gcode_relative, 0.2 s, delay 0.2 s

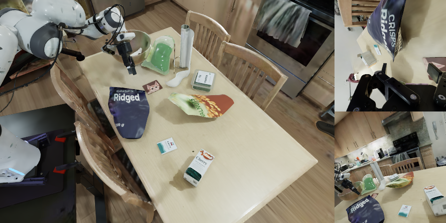R 549 320 140, 10 -76 -65, 24 65 -72, 88. Camera 502 -491 915, 16 55 -82, 96 -28 0

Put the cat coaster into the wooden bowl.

G91 G1 X28.0 Y1.4 Z-5.8 A10.6 B3.0 C6.0 S87.5
